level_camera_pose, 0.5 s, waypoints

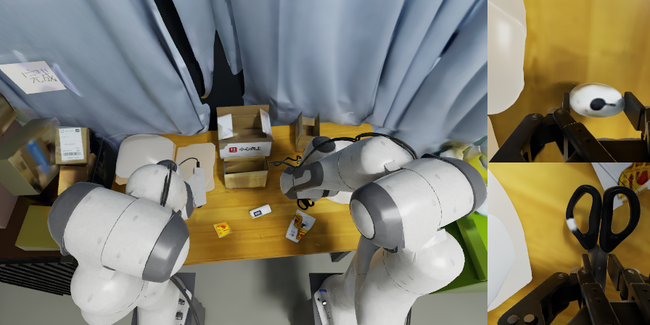R 217 1059 497, -5 100 2, -86 -4 -50, 24. L -238 1067 430, -4 100 6, 12 6 -99, 58. Camera 1127, 0 86 51, 100 0 0
R554765374495600502414496450024 L440767357496600506512506401058

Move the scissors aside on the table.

R552776394500600500402500479000 L425777360500600499515499401019
